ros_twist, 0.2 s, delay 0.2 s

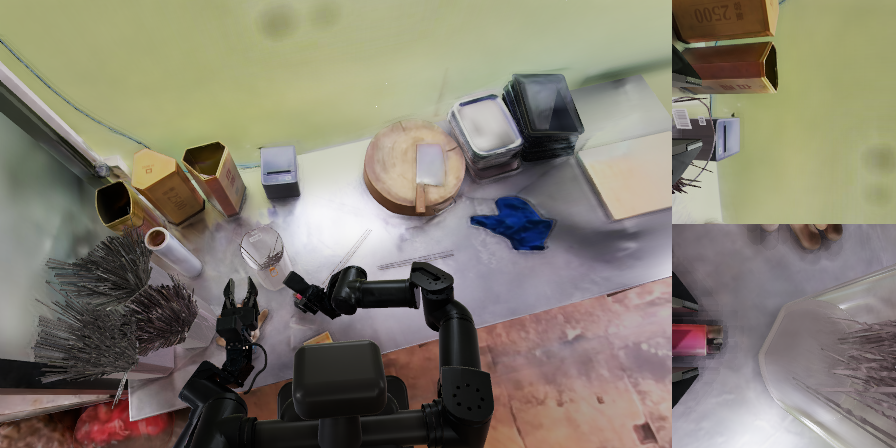R 374 102 21, 31 40 -86, 79 -61 0, 42. L 348 235 343, 99 4 -14, 4 -100 0, 40. Camera 64 -11 1373, 39 -1 -92, -7 -100 -2

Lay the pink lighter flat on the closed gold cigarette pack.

right_twist: {linear: {x: 0.004, y: 0.001, z: 0.002}, angular: {x: 0.00, y: 0.00, z: 0.00}}
right_gripper: {position: 0.042}
left_twist: {linear: {x: 0.000, y: 0.000, z: 0.000}, angular: {x: -0.01, y: 0.00, z: 0.01}}
left_gripper: {position: 0.040}
